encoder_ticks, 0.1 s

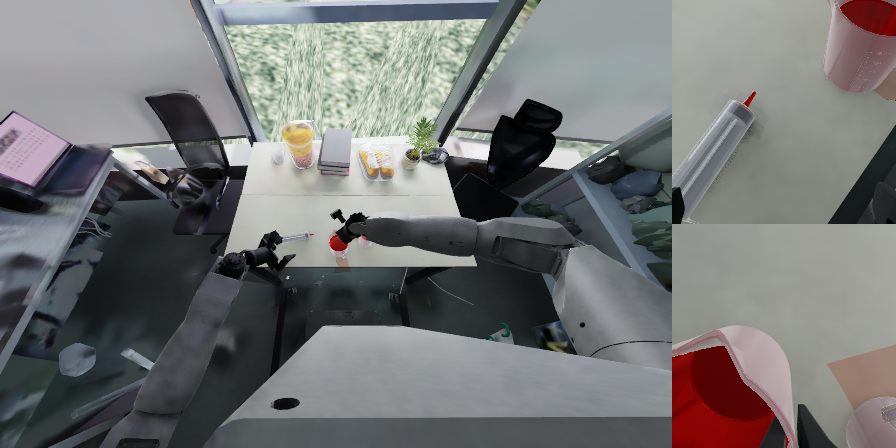R joints -53 -31 97 93 -97 -42 -41, 479 14 101, 21 16 -96, 64 -77 1, 6. L joints -28 33 2 -111 3 21 43, 399 251 165, 50 -59 -64, -77 -64 -1, 89. Torso joints -100. Base. Camera 160 62 874, 44 -1 -90, 0 -100 1
1442,1692,3147,3109,948,1569,1585,6,1735,2423,2067,783,2081,2290,2537,89,-100,0,0,2048

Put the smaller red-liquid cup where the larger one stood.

1442,1694,3147,3106,952,1572,1591,3,1735,2423,2067,783,2081,2290,2537,90,-100,0,0,2048
